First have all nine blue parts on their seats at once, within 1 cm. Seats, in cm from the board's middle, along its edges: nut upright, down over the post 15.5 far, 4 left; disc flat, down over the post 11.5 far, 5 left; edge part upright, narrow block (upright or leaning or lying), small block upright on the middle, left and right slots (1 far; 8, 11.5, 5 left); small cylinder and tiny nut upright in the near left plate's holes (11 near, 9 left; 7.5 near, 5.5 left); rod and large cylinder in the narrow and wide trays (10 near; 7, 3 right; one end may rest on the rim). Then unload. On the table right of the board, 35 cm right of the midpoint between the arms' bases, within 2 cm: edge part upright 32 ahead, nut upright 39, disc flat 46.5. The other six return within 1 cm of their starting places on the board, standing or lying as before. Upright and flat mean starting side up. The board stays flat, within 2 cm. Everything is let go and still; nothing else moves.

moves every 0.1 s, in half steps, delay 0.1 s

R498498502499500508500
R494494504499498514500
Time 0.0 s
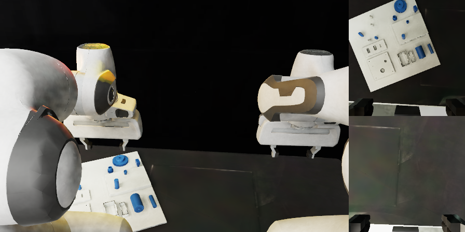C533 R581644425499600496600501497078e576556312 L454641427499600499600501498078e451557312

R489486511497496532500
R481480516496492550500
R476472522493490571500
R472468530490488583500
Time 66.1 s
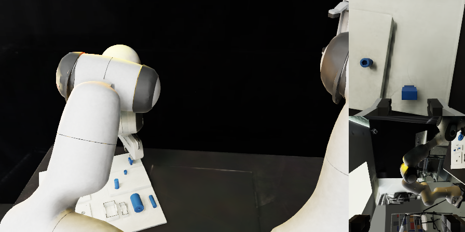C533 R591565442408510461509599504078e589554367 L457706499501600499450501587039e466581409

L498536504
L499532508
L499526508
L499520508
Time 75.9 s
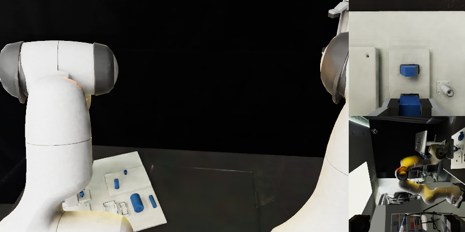C533 R591565442408510461509599504078e589554367 L414712452500600501465499593020e446568398

L500506500
L500504502
hold
hold
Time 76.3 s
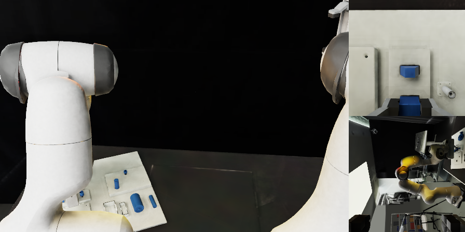C533 R591565442408510461509599504078e589554367 L414713452500600500465499594020e445569398

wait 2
L500498502500500500514
L500496502500500500514
L500480500500500500512
L500466502
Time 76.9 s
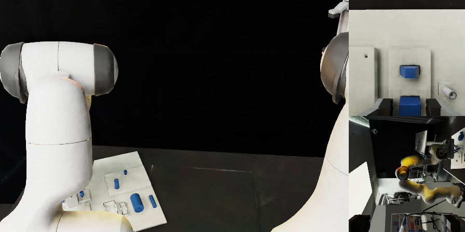C533 R591565442408510461509599504078e589554367 L414713452500600500465500594035e445569398

L500444502
L500422500
L517418507500512502500
L533420511500522500500
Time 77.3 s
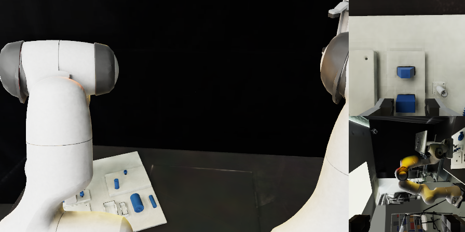C533 R591565442408510461509599504078e589554367 L413710453500600500466500594033e446567396

L554434520500542500500
L564446525500560502500
L573458530502580502500
L577464538502592502500
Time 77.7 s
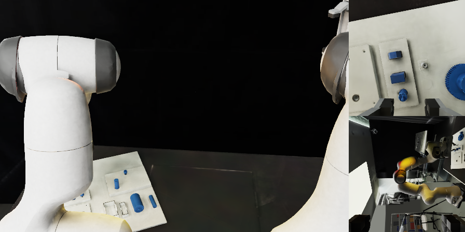C533 R591565442408510461509599504078e589554367 L419703457501600500488500599033e448563392

L580470542502598502500
L578474546500600502500
L576478548500602502500
L572482551500602502500
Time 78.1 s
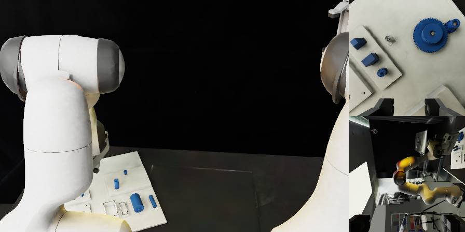C533 R591565442408510461509599504078e589554367 L431700464501600500537499593033e450563391

L572492553500602502500
L571500557500600504500
L571512559500590504500
L571520559500580504500
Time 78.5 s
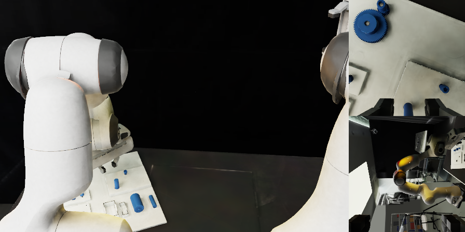C533 R591565442408510461509599504078e589554367 L444699472502600500578498562033e452565393

L558528552500556504500
L546532545500534504500
L522522530500518506500
L507510517500510506500
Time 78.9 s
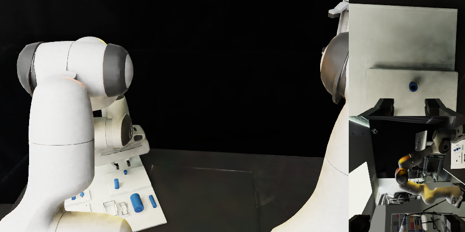C533 R591565442408510461509599504078e589554367 L454704479503600500592497539033e453569399

L499498510500506506500
L496490504500504506500
L496488502502504506500
L496488500500504506500
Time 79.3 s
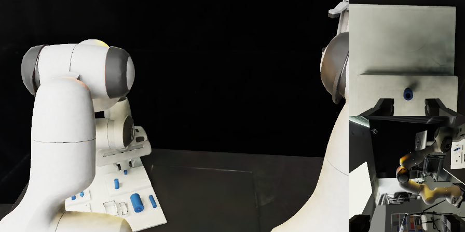C533 R591565442408510461509599504078e589554367 L455706481503600500593498537033e453571401

L496488500
L496490498
L498490496
L500490496
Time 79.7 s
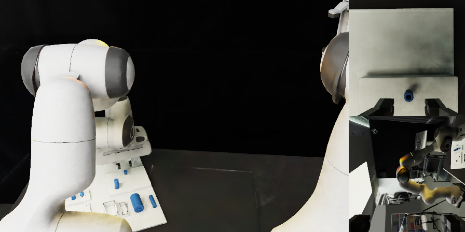C533 R591565442408510461509599504078e589554367 L454705481501600500594499534033e453571401

L502492496
L504494496
L504496496
L502500494
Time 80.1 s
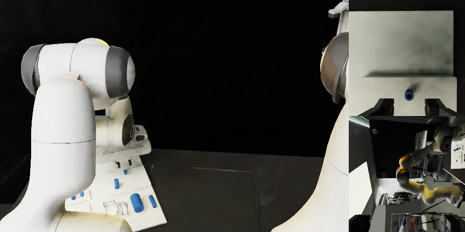C533 R591565442408510461509599504078e589554367 L454704481500600500594500535033e454570401

L500502494
L498502494
L498502496
hold
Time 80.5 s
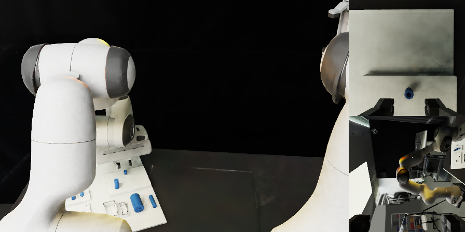C533 R591565442408510461509599504078e589554367 L454704481500600499593500536033e454570400

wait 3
L500510502
L500520502
L500532502
L500540504
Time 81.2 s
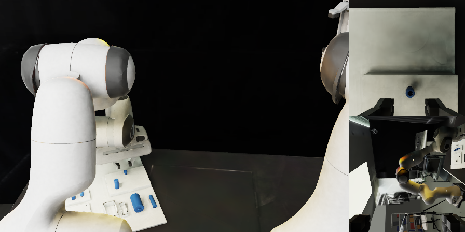C533 R591565442408510461509599504078e589554367 L454704480500600499593500536033e454570400

L503546508
L503548510
L503544512
L503538514
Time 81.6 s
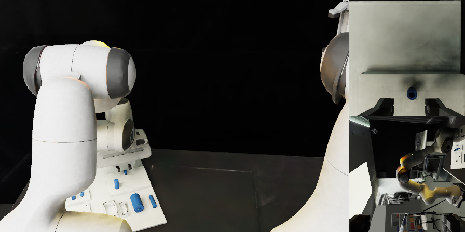C533 R591565442408510461509599504078e589554367 L454708479500600499593500536033e454571402

L503530516
L503524518
L503520518
L503520518
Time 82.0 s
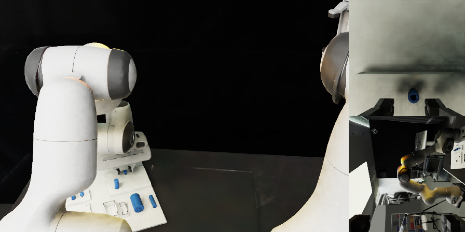C533 R591565442408510461509599504078e589554367 L454710479500600499593501536033e454573403

L503520516
L503516514
L503510508
L502502504
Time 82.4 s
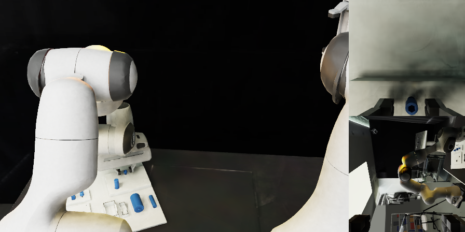C533 R591565442408510461509599504078e589554367 L454712481500600500593500536033e454575405

hold
L500494498
L500494496
L500494496
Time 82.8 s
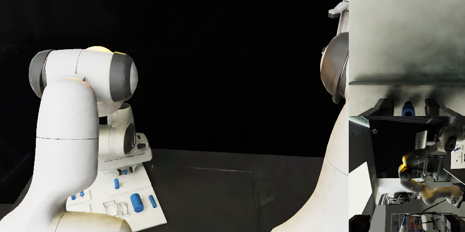C533 R591565442408510461509599504078e589554367 L455713481500600500594500535033e454575406

L500494496
L500494496
L500494496
L500494496
L500494496
L500494496500500500492
L500496496500500500492
L500498494500500500484
L500498494500500500487
L500500494500500500488
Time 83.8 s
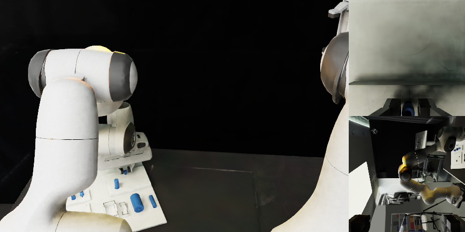C533 R591565442408510461509599504078e589554367 L455712482500600500593500536015e454575405

L500500494500500500491
L500502496500500500495
L500502496500500500495
L500498494500500500495
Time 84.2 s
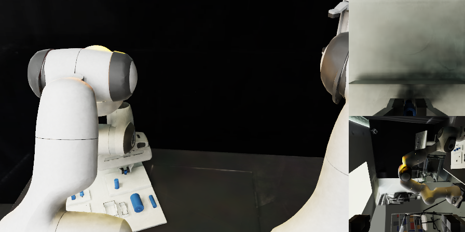C533 R591565442408510461509599504078e589554367 L454712481500600500593500536012e454575405

L500494494
L500484494
L502478494
L502470496
